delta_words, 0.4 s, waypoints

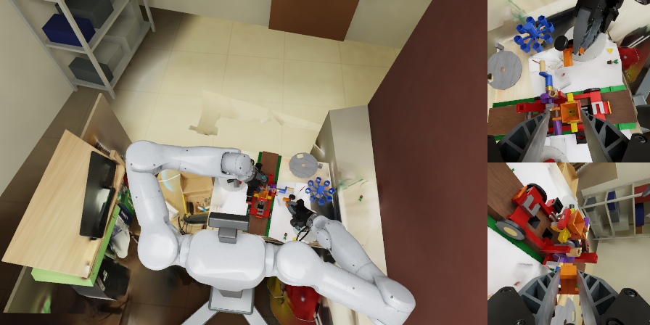R 220 1190 437, -54 50 68, -16 -85 50, 15. L 103 1116 488, 49 87 3, -29 20 -94, 33. Camera 1355, 2 88 48, 100 -2 0

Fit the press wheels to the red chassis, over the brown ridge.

R left 38 up 23 away 5 tipaway 14 ccw 5 tipright 8 close 15 L tipaway 0 close 1
